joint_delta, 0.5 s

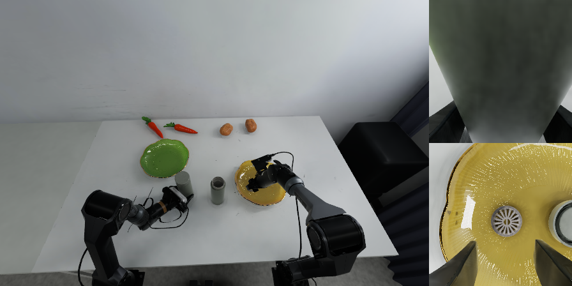R joints 9 89 -53 8 38 -20, 326 -224 84, 30 14 -94, 40 -92 -1, 48. L joints -17 112 -24 28 -63 -5, 326 89 34, 65 -66 -39, -71 -70 0, 61. Camera -69 -17 854, 64 -3 -77, -5 -100 0

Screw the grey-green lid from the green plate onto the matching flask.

R490504501509497479501 L506524496487492508459
